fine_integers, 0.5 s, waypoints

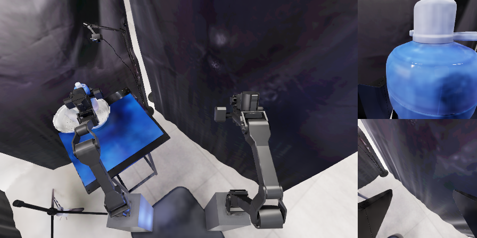R 349 -245 288, 76 1 -64, 0 -100 -2, 85. L 570 514 189, 91 42 -5, 42 -91 0, 59. Camera -128 -12 951, 55 0 -84, -1 -100 -1
34877,-24545,28754,-28345,41,-13186,8546,56955,51402,18913,-20356,-4495,-19313,5871

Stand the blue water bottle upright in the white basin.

34859,-24532,28741,-28344,40,-13168,8546,56959,51448,17923,-20526,-4461,-19195,4858
